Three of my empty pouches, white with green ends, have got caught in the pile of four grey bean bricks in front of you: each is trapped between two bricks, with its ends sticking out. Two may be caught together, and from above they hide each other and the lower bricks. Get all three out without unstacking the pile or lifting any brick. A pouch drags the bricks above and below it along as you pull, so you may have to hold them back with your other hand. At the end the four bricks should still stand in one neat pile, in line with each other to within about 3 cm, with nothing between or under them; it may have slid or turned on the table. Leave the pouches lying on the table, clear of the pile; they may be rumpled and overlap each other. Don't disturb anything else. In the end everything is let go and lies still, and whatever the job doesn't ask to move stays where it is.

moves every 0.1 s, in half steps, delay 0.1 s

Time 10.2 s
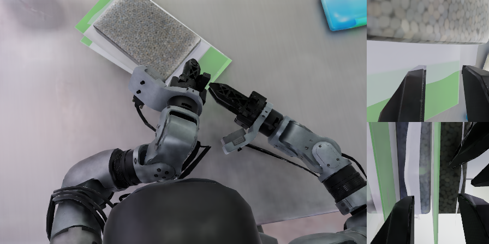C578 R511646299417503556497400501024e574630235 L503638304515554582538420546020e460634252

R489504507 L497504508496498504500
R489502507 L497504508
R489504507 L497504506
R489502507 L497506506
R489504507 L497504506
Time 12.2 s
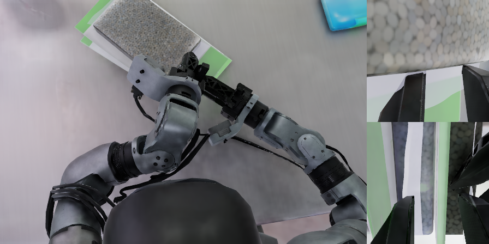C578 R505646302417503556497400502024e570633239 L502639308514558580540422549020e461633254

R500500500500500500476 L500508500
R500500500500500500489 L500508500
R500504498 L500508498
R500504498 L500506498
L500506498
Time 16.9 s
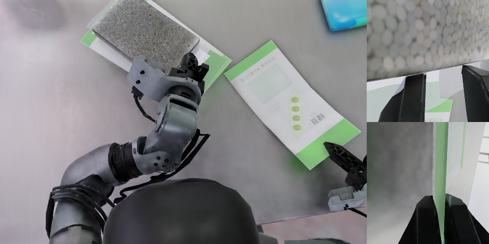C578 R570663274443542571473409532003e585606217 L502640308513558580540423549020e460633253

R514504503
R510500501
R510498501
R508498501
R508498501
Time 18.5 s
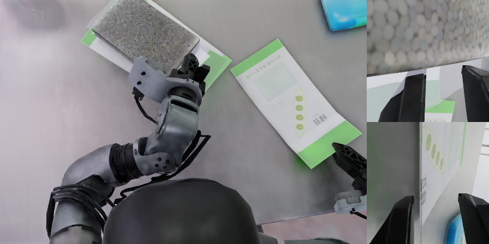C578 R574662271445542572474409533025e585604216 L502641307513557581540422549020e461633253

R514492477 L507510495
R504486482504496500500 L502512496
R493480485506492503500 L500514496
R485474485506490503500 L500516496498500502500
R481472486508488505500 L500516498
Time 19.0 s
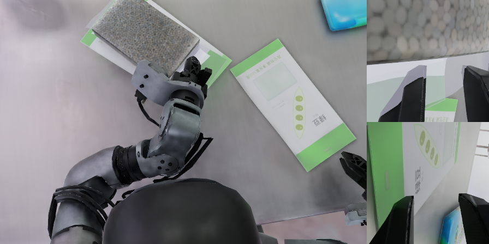C578 R576659267444540572475408531025e585601215 L503642307513558581540422549020e461634252

R481470486508490505500 L500516498
R487478491506492505500 L500514498
R480486500506492503500 L502514496
R473494510506492503500 L502514498498502502500
R467496511506492505500 L500514498
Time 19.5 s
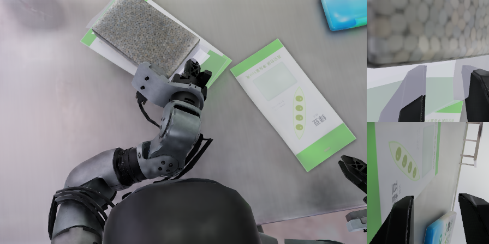C578 R573654265438534571477406525025e585598214 L503644307513558581541423549020e461635252

R467498511504494504500 L500516498e503514486
R467498511504494504500 L500518496e503514486
R467498511504494504500 L498512500
R471496513506494505500 L498506502
R471498513504496504500 L496508502
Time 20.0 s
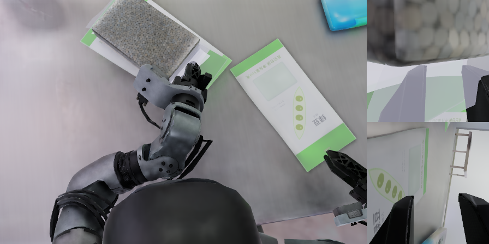C578 R565653268433530568479405521025e585599214 L503647306513558580542424549020e462637250

R471502513502496504500 L496510502
R468502515502498504500 L496510502
R468504515502498504500 L494510501
R468504515502498504500 L494510503
R468504515504496504500 L494510503
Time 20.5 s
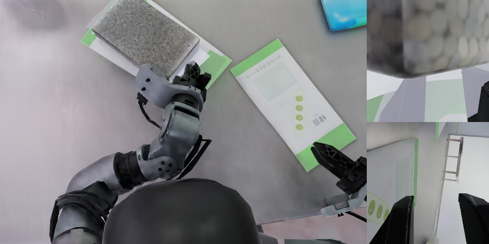C578 R559653272431526567481403518025e585602215 L503647307514558580542423548020e461637250

R468504515504496504500 L494510501
R469504513502496504500 L494510501
R467504513502496504500 L494508499
R467502513501496506500 L496506500e503510490
R467502515501496506500 L498506500e505510488
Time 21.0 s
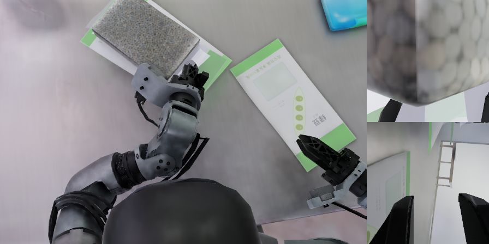C578 R553653275428522566483402514025e585605216 L502648307513558580542423549020e461637249

R467504515502496504500
R467504515502496504500
R467502515504496504500
R467502515502496504500
R467502515502496504500
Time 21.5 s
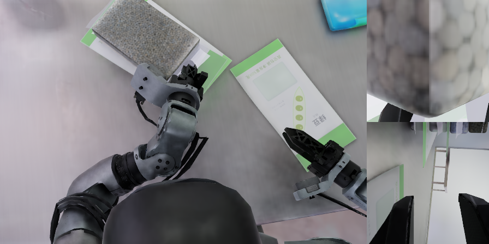C578 R547654279426519565486402512025e584610218 L502649308513559580542424549020e461638248

R467502515502494504500
R467502515503494506500
R467502515504496504500
R467504513502496502500
R465504513502494502500
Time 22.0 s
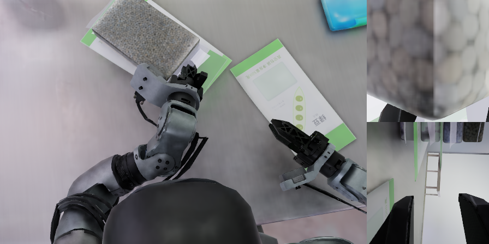C578 R540654283424515563489401510025e583615220 L502649308513559580542424549020e461638248

R463500515504492504500
R465502515504494504500
R467504513504494502500
R467504513504494502500
R467504513504494502500
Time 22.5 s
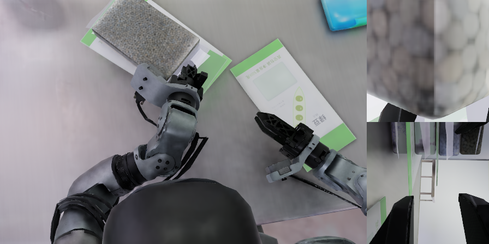C578 R534654287422510561492401507025e581620223 L502649308513559580542424549020e462638248

R467504515504494502500
R467502515504494502500 Le505506492
R465502515504494500500 Le505508492
R465502515504494502500
R465502515504494502500
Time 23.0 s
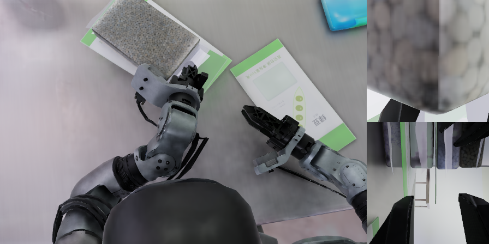C578 R527655290420507559495400505025e579624227 L502649307513559580542424549020e462639247

R467502515504494502500
R467500513
R465498515
R463498515
R462496517
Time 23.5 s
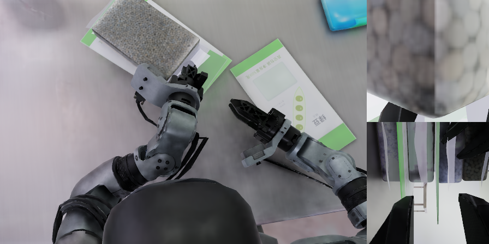C578 R521655293419505558496400504025e576628230 L502649308513559580542424549020e462639247

R462496517504496500500
R464496517504496500500
R467498513
R473496510
R475496510
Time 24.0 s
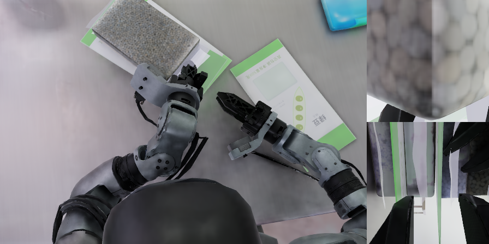C578 R515656297418504558497400503025e573631233 L502649308513559580542424549020e462639247

R475494510
R473494512
R475492510
R475492508
R477492508
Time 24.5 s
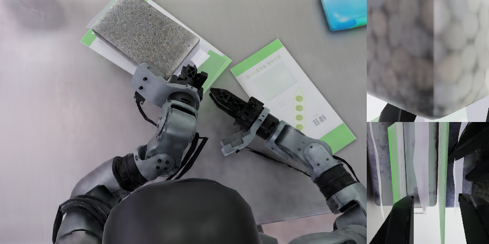C578 R512656299418505558497400504025e571633235 L502649308513559580542424549020e462639247

R477492508
R479492506504496500500
R479492506504496500500
R479490506
R479490506
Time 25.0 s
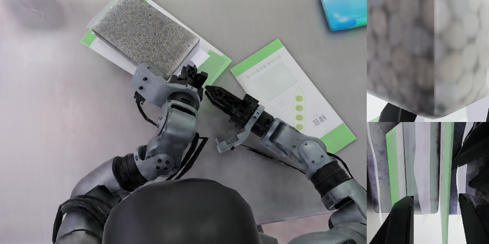C578 R510656300418505557497400504025e569634237 L502649308513559580542424549020e462639247

R479490506
R479490506
R479490506
R479490506
R477490506
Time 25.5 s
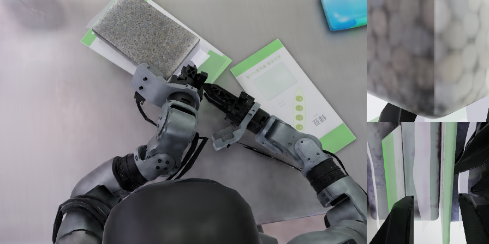C578 R508656302418505557497400504025e568634238 L502649308513559580542424549020e462639247

R479490506
R484490505
R486490501
R486488501504496500500
R486488501504496500500
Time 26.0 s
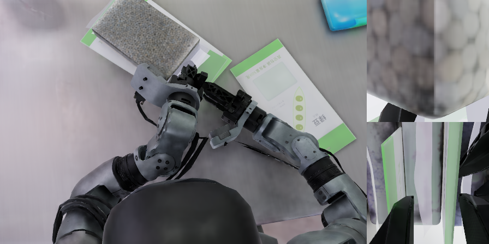C578 R507657302418505557496400504025e567635239 L502649308513559580542424549020e462639247

R486488499504496500500
R490490499
R492492499
R496496500
hold
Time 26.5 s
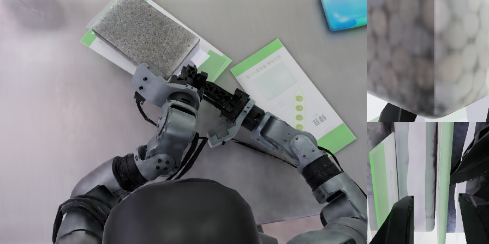C578 R505655303418504556496400502025e567635239 L502649308513559580542424549020e462639247

hold
hold
R500500500500500500475
R500498500500500500475
R500498500500500500487
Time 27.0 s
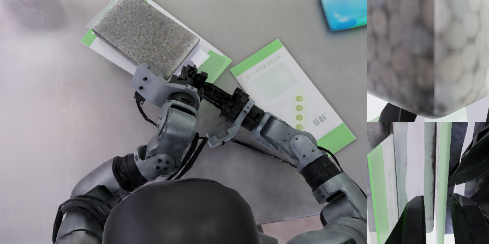C578 R505655302417503556497400502008e567635239 L502649308513559580542424549020e462639247

hold
R508502497
R513502491
R517502489
R519504488
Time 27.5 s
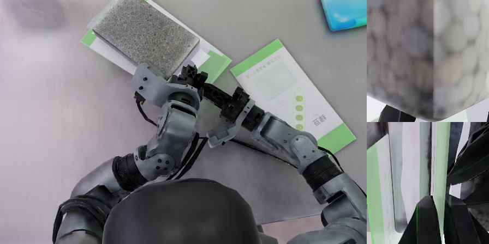C578 R505654302417504556497400501003e567635239 L502649307513559580542424549020e462639247

R519504488
R521504488 L496500502
R521504488 L494500501
R519504492 L492500501
R514504495 L494500501
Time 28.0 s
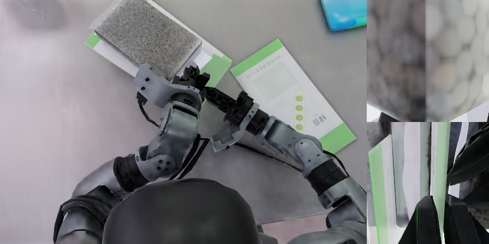C578 R507654300417504556496400501003e569634237 L503649307515559580542424549020e463639247

R512504497 L494500501
R512504497 L496500502
R512504497
R512504497
R512504497
R512504497
R512504497
R512504497
R512504497
R512504497
R512504497
R536504479
R558504459
R569500452
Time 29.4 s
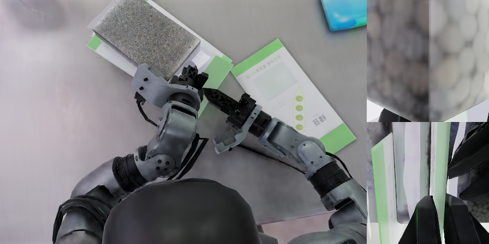C578 R509654298417504556496400501003e570633236 L502649307514559580542424549020e462639247

R567498450
R571500448
R569500450
R569502450
R571502448
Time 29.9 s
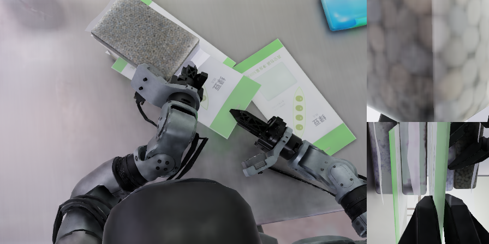C578 R523654288417502556498400501003e578626226 L502649307513559580542424549020e462639247

R569504448
R571504448
R573506444
R573506444
R571506444
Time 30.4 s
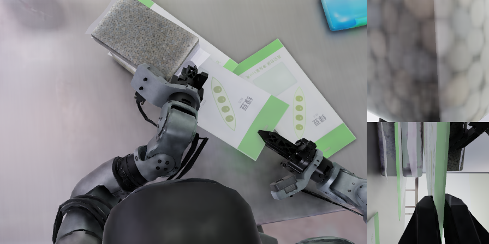C578 R536653277418501557498400500003e582618220 L502649307513559580542424549020e462639247

R571504444
R569508444
R575510449491512489498
R583516453484522478498 L504500498
R561510471486520481498
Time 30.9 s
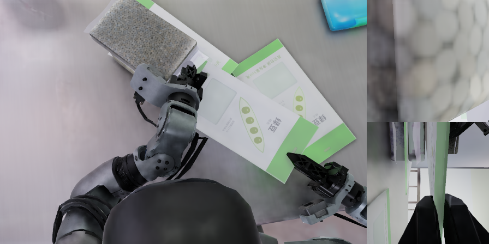C578 R550655266419506559495400503003e584612216 L502649307513559580542424549020e462639247

R554506499489522483498 L504500498
R555514509484526480498
R565522512478530478498
R559520517480528480498
R549516518484524482498
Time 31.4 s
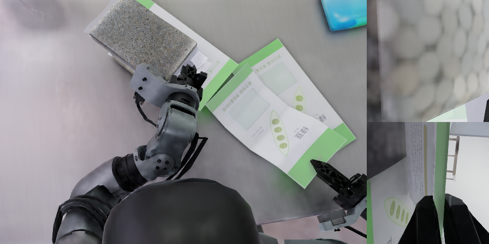C578 R562658265433525569482403518003e585605213 L502649307513559580542424549020e462639247

R541516514485520487498
R533512513489516489498
R529512511489514491498
R527510509491512491498
R524508506493510493498
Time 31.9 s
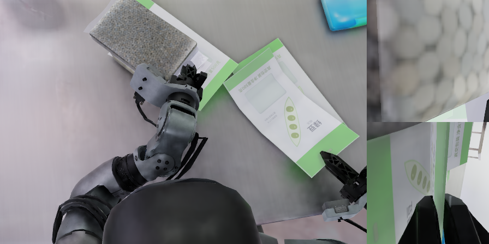C578 R568661269443537574477407528003e585603214 L502649307513559580542424549020e462639247

R524508504493510493498
R524508504493510493498
R524506504493510493498
R518504502494508495498
R514502499496504498498
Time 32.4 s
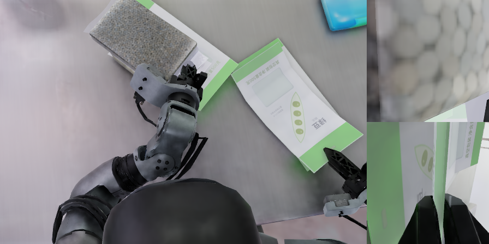C578 R570663271448542575476409534003e585602214 L502649307513559580542424549020e462639247

R512502495
R512502495
R511502493
R511502493
R509502495
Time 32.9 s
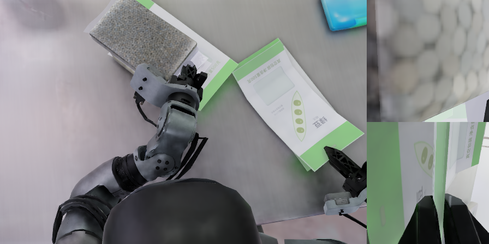C578 R570663271449542575475409534003e585602214 L502649307513559580542424549020e462639247

R506502497
R504502498
hold
hold
hold
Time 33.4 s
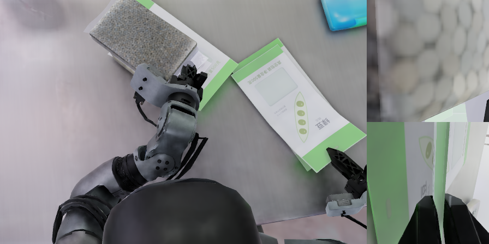C578 R572663270450543575475410535003e585602214 L502649307513559580542424549020e462639247

hold
R505496490500500500522 L499498492502502500512
R510492481500500500522 L497498484504500498512
R514488473502500500516 L498494480506500497508
R514486475 L496492480506498497500
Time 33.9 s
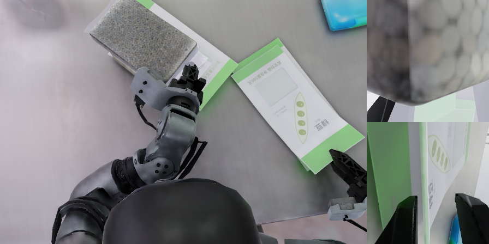C578 R573662268450543575476410536022e585601214 L502649306514558580542423548031e462640246

R514488473 L496492480506500497500
R510492479 L495494486506498497500
R499488484502494498500 L495496486506498497500
R489482483502490500500 L495496484508498497500
R482478482504488500500 L496496480508500497500
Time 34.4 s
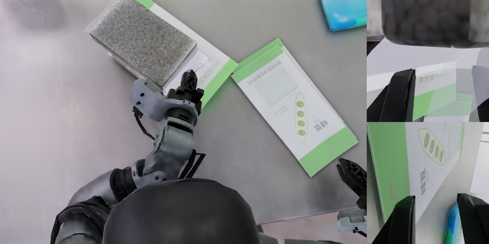C578 R575660263450542576476409534023e585598212 L502649301515555582539420546032e460642242

R478476482506488503500 L496496480509500495500
R479478484506488503500 L496496480509500495500
R476484496504488502500 L495500484508500497500
R471492507504490500500 L495502486510500497500
R467496513502490500500 L495504486508500497500e495512469
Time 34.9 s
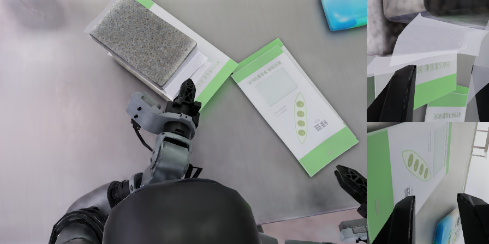C578 R571655261443539573475408530023e585594212 L501649297517550585537417542032e459644238

R467500511502492500500 L495506486509500495500
R467500511500492502500 L495504488508500497500
R469500513502492502500 L495502489510500497500
R475500510502494502500 L497504492508500499500
R477502512 L497506490506500497500
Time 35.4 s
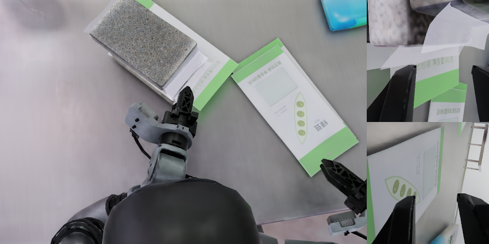C578 R564655264438537569475407527023e585595213 L500651294518545587534414537032e458646232

R475506512500496500500 L497508490506500497500
R470506517500496502500 L497510488506502497500
R470506517500496502500 L497510490508502497500
R472506516498496502500 L497510488508502497500
R472506516498496502500 L497512488507500495500
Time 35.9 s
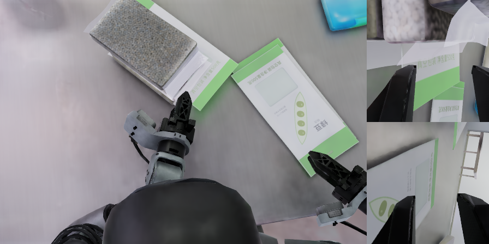C578 R558655267435536567475407525023e585597214 L500652292520540590532411532032e456647228

R470508517500496502500 L497514488504500496500
R475506514 L497514490
R475506512500496502500 L497514492504502498500
R475506514 L499516494506502497500
R470506517500496502500 L498518496506500497500
